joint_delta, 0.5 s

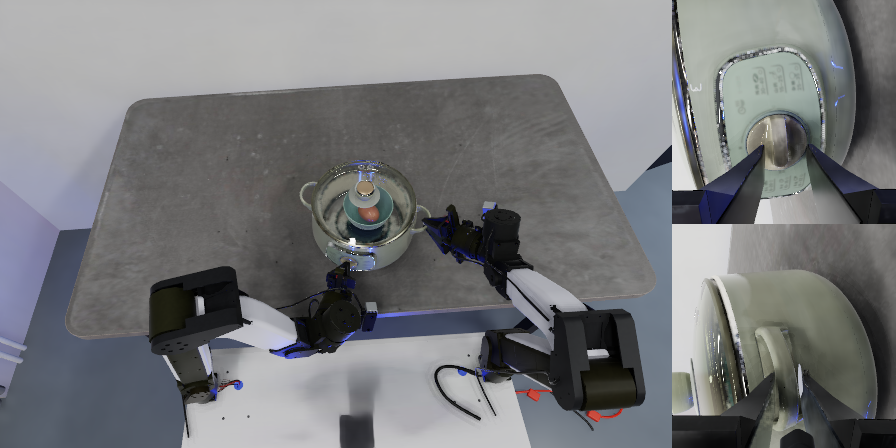R joints 0 63 17 19 -37 72, 298 -197 116, 69 59 -41, -31 -27 -91, 14. L joints -79 101 30 43 -57 69, 213 -6 86, 91 -30 -30, -27 14 -95, 26. Camera -163 18 908, 52 -1 -86, -6 -100 -2

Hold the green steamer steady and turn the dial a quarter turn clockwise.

R499499500492499503522 L459453494429468461501
